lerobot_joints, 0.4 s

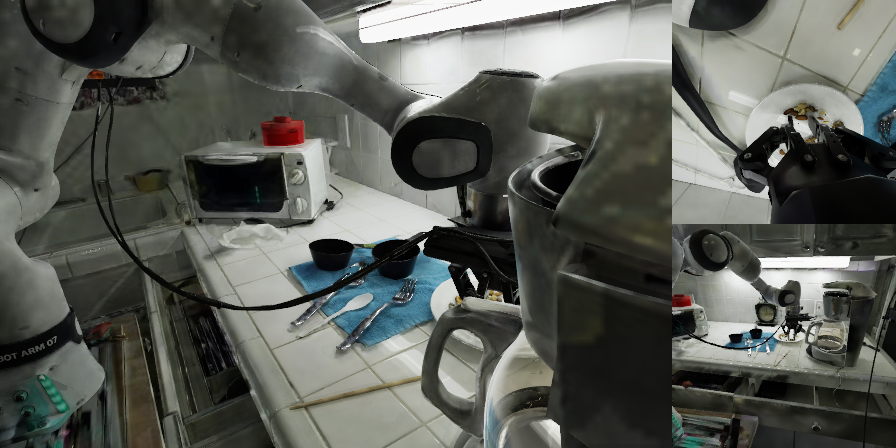R joints -27 37 -10 -89 11 129 -60, 589 -399 16, 7 2 -100, -34 94 0, 34. Camera 162 -696 374, 47 81 -36, 85 -52 -7
{"j1.pos": -27.0, "j2.pos": 37.0, "j3.pos": -9.8, "j4.pos": -89.5, "j5.pos": 11.1, "j6.pos": 128.8, "j7.pos": -60.1, "grip.pos": 38}

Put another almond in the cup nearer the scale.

{"j1.pos": -27.0, "j2.pos": 37.2, "j3.pos": -9.7, "j4.pos": -89.8, "j5.pos": 11.2, "j6.pos": 129.1, "j7.pos": -60.1, "grip.pos": 38}
